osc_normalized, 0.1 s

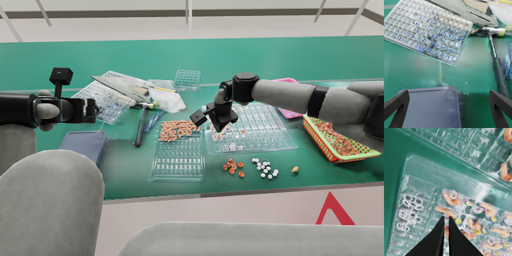R 533 -38 53, -2 0 -100, 89 46 -2, 5. L 500 397 162, 75 1 -66, 0 -100 -1, 89. Base. Camera 67 57 556, 68 0 -73, 2 -100 1

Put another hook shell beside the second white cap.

[0.009, -0.133, -0.006, -0.005, -0.004, 0.034, 0.95, 0.000, 0.000, 0.000, 0.000, 0.000, 0.000, -0.97, 0.000, 0.000, 0.000]
